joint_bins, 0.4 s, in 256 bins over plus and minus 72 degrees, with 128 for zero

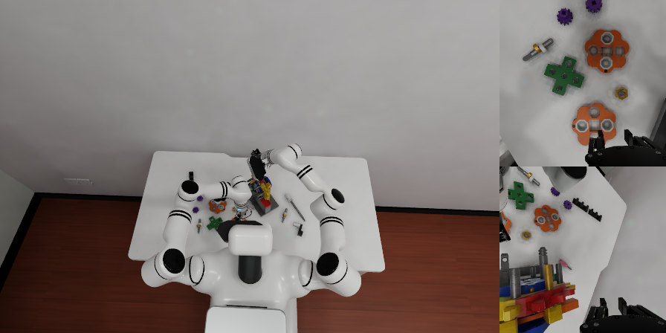R joints 71 101 75 55 58 -66 98, 533 8 241, 42 40 -82, 73 39 56, 23. L joints -80 -104 -21 -59 -84 64 55, 327 59 62, 1 3 -100, 85 -52 0, 38. Camera -157 -18 1373, 50 3 -87, 4 -100 -2

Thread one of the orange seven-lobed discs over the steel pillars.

128 128 128 128 128 128 128 93 130 124 130 134 129 125 131 151
